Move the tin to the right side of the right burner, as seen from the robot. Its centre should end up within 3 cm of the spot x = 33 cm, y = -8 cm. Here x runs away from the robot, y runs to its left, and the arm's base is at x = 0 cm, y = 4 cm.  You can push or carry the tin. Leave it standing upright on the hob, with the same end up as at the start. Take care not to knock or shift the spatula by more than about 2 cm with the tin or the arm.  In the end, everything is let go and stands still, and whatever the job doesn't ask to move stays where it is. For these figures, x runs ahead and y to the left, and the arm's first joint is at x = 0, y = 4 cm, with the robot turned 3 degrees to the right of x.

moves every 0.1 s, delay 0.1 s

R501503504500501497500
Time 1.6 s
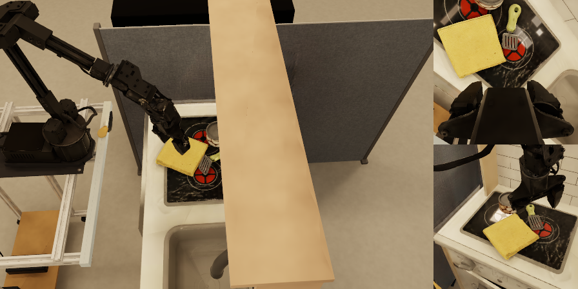C553 R481681394528596502426521564056

R501506508499503494500
R503512517500506487500
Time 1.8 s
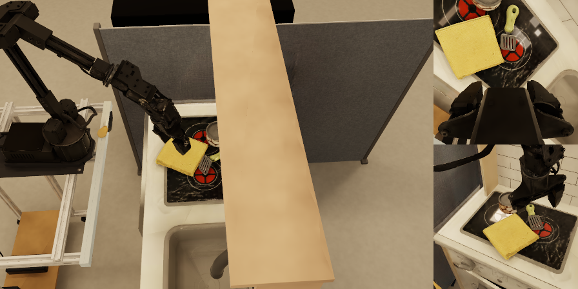C553 R482682394532595500429524566056

R504518526501506482500
R504521532504507479500
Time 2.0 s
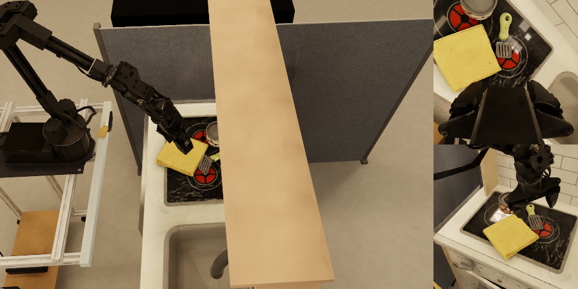C553 R484685398545589498437533571056

R505522534506507478500
R504523533510506480500
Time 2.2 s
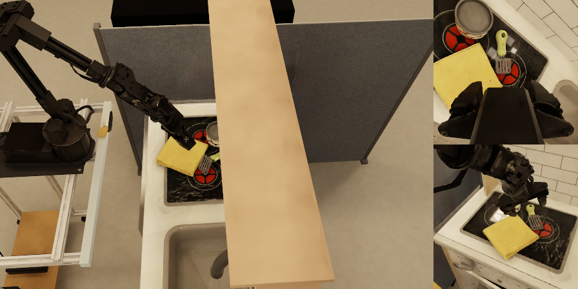C553 R487687403561579497451541577056

R503525532512505482500
R502524528514505484500
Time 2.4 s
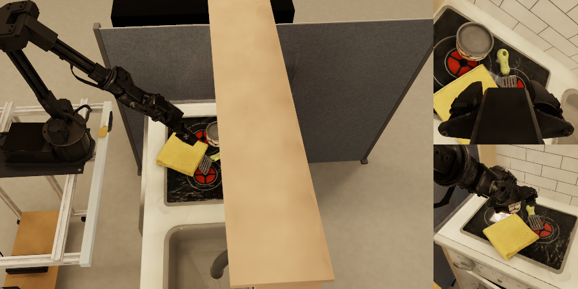C553 R489690409574568500461542582056

R501524525516506486500
R502524520517506487500
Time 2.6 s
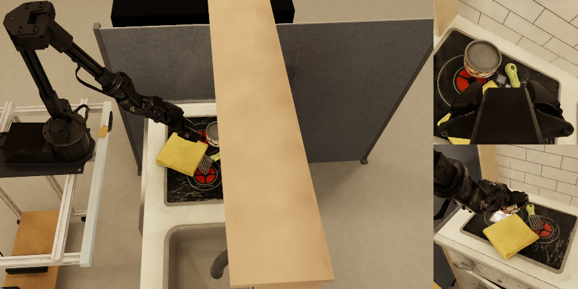C553 R491693414582557505470536589056

R502523518518505488500
R501521513518504489500
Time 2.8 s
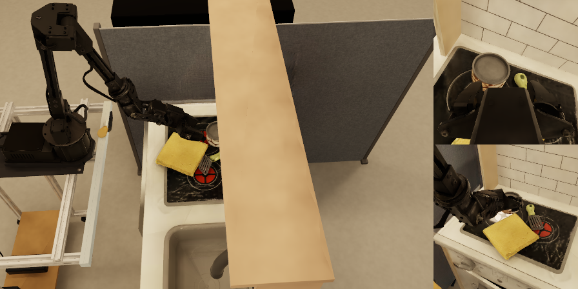C553 R493696417588546508479525594056

R500520510517504489500
R500516507514503491500
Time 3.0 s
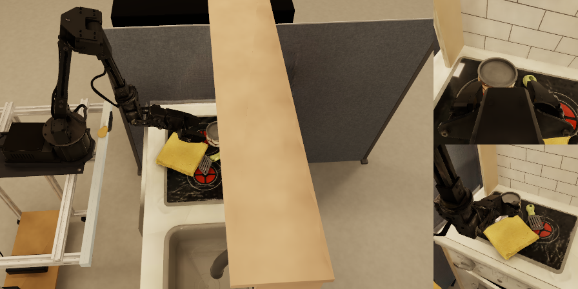C553 R493698418593536510484514598056

R499514506511501494500
R502507503507501495500
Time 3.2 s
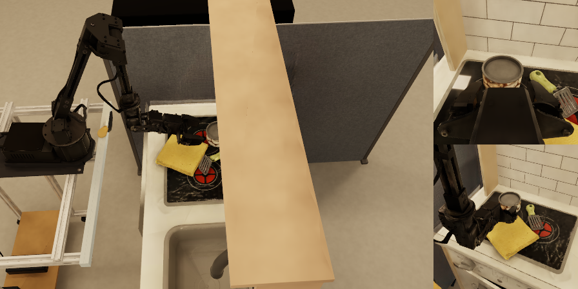C553 R493701419594531511486506599056

R501505501504501497500
hold
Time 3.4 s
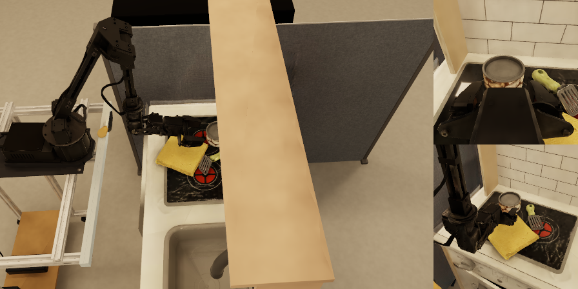C553 R493702420595528512487503599056

hold
hold
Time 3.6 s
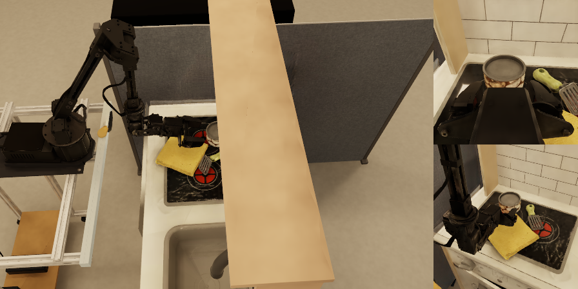C553 R493702420595528512487503599056

hold
hold
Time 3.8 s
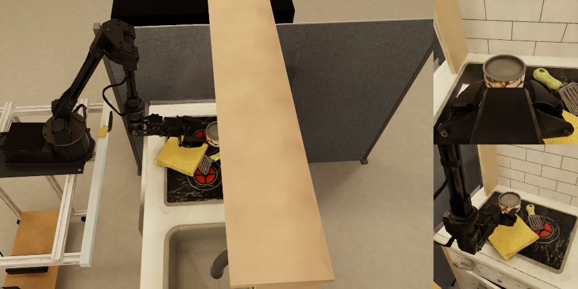C553 R493702420595528512487503599056

hold
hold
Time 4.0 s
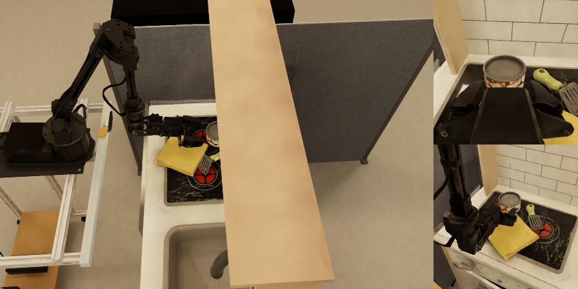C553 R493702420595528512487503599056

hold
R503502502
R506505504
R510506506
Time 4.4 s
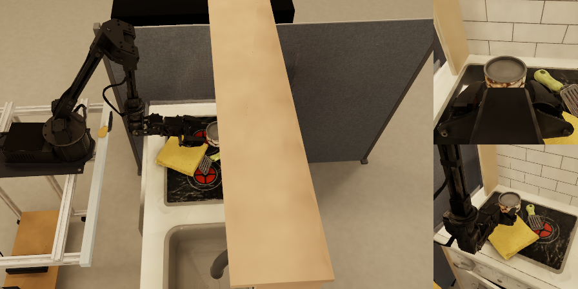C553 R494702421595527513486503599056

R512506504
R512504502
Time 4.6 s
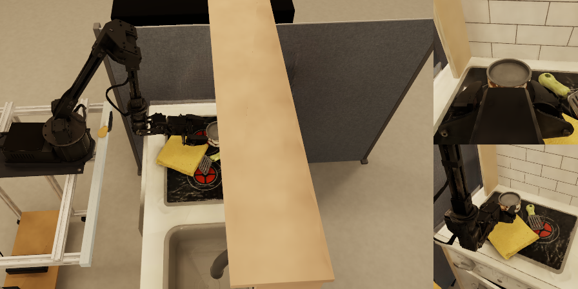C553 R497703422596526514485503599056

R511503501
R509502501
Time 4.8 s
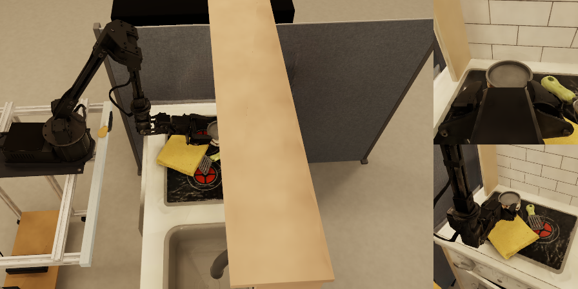C553 R499703423596526514485502599056

R508502500
R504502499
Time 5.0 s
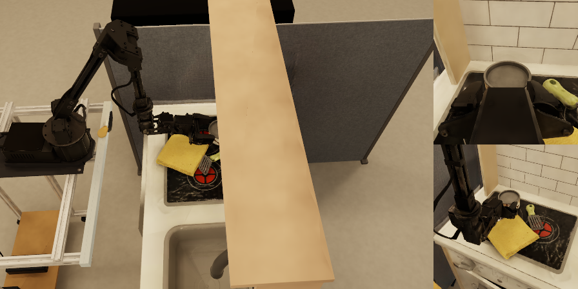C553 R500703423596526514485502599056

R502502498
R500502499
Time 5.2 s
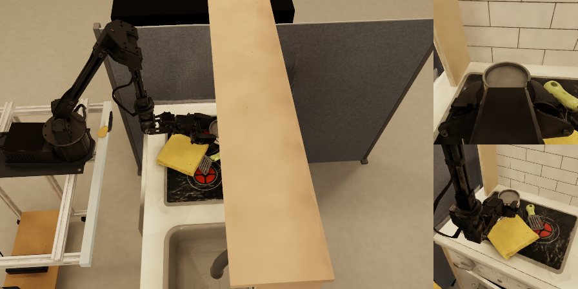C553 R501703423596526514485502599056

R500502499
R500502498
R500502498
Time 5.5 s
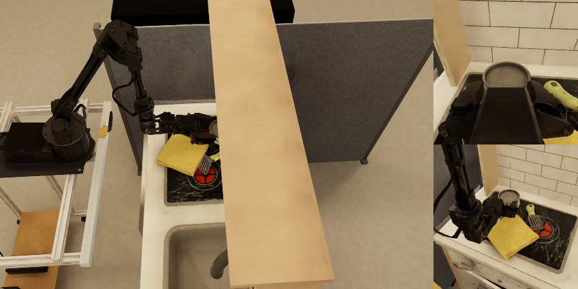C553 R501703423596526514485502599056

R500502499
hold
hold
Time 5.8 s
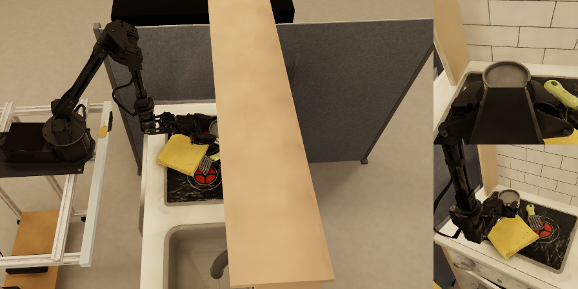C553 R501703423596526514485502599056

hold
hold
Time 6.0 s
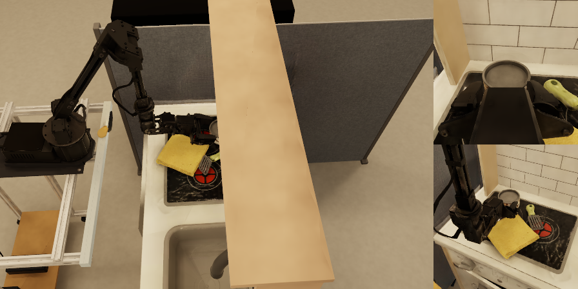C553 R501704423595527513485502599056

hold
R500500500500500500495
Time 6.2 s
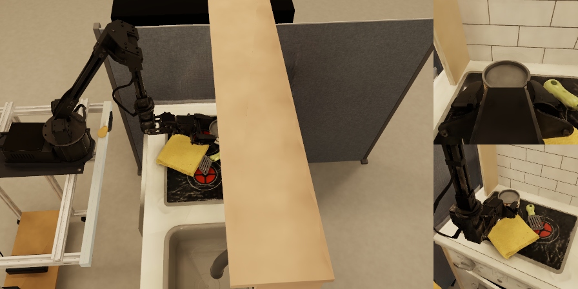C553 R501704423596526513486502599056

R501500500500500500495
R501500500500500500494
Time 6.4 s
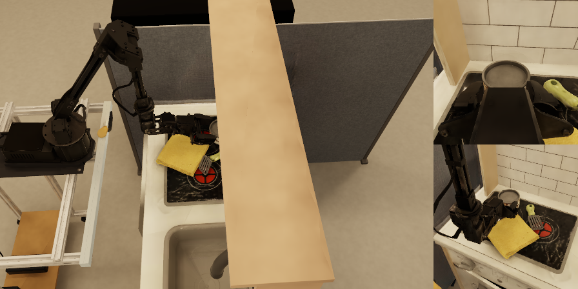C553 R501704423596526513486502599054

R500500500500500500494
R500500500500500500495
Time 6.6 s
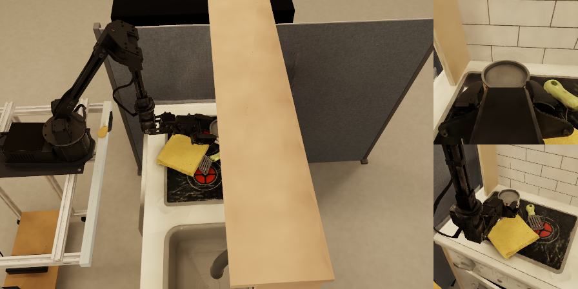C553 R501704423596526513486502599053

R500500500500500500495
R499500500500500500507
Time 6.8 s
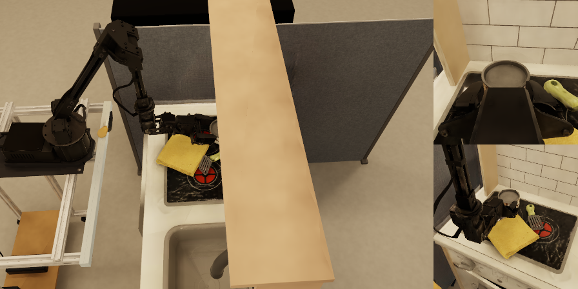C553 R501704423596526513486502599053

hold
hold
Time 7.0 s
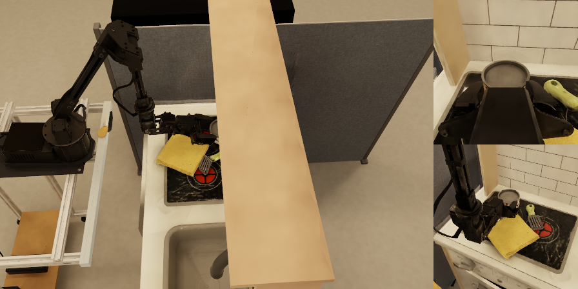C553 R501704423596526513486502599053

hold
R499493499
R499486499
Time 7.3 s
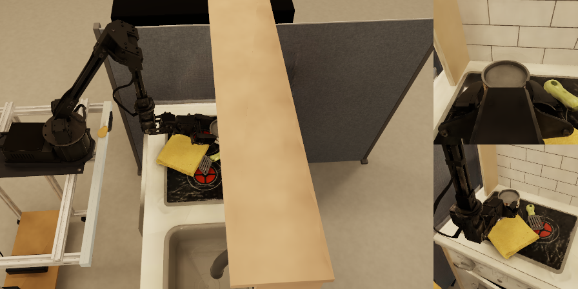C553 R501704423595527513486502599053

R496476498
R492470497
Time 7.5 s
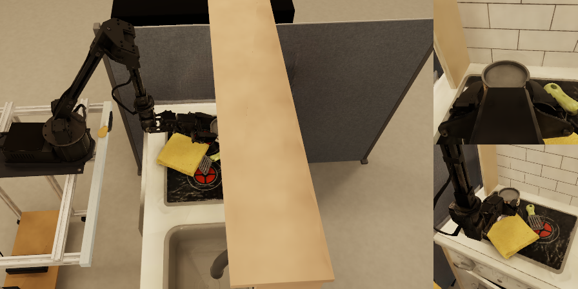C553 R501700423595527513486502599053

R493474497
R495481497
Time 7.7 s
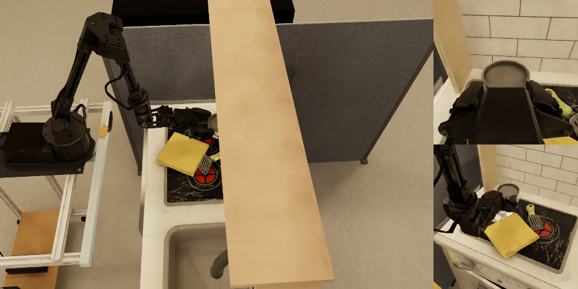C553 R499695423595526513486502599053

R496491499
R498496499
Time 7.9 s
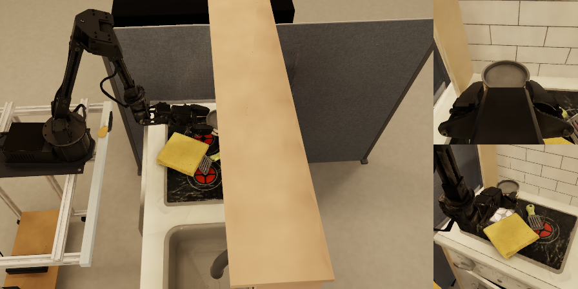C553 R499693422596526513486502599053

hold
hold
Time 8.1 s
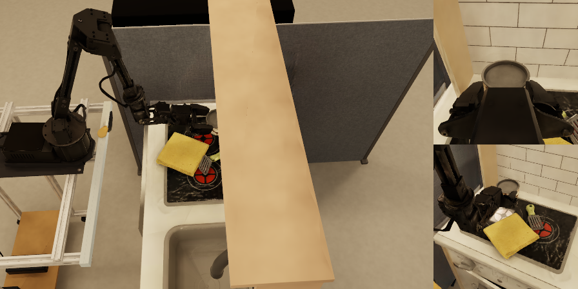C553 R499693422596526513486502599053

hold
R498499499
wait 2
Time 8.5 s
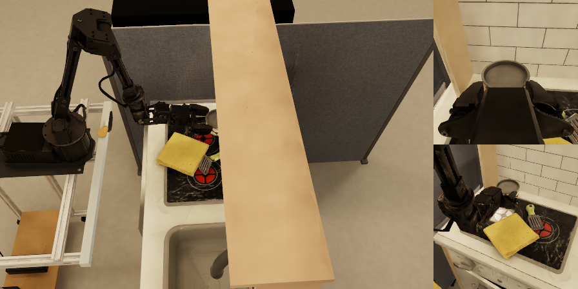C553 R498693422596526513486502599053

hold
hold
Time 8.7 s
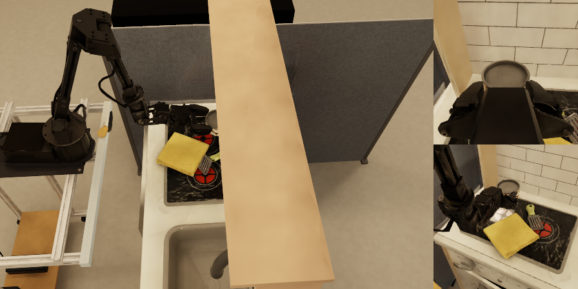C553 R498693422596526513486502599053

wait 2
R500500495
R500499488
R499498473500502500500
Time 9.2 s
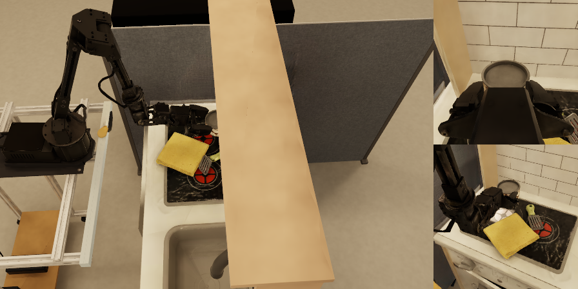C553 R498693420595527514485503599053

R499498461501504500500
R497499450501506500500
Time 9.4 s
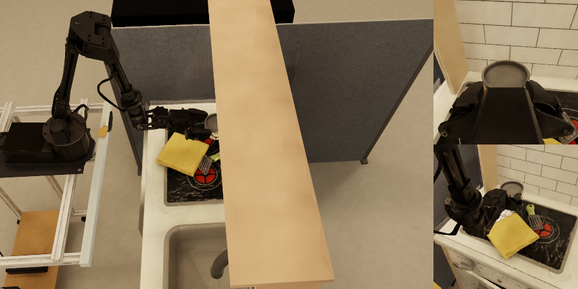C553 R498693415595527515484504599053

R496498445501506500500
R495499442501507500500
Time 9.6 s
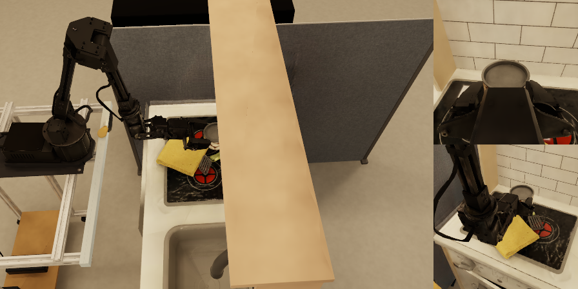C553 R497693407595528514484504599053

R495499441501509500500
R494503443501509499500
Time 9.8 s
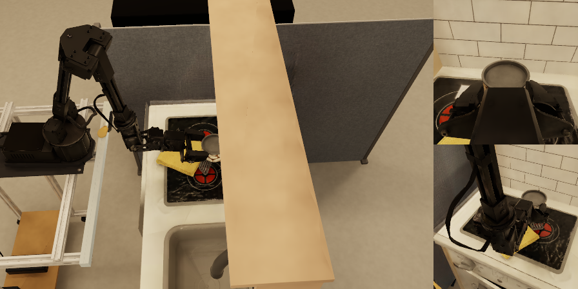C553 R495693397595529512487503599053

R493506445501509499500
R495516457501509500500
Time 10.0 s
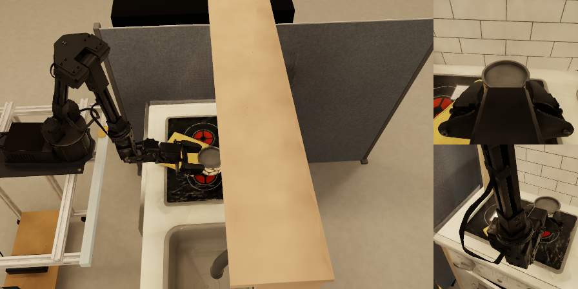C553 R494694388596528508490504599053

R497524470501509500500
R499525487501505500500
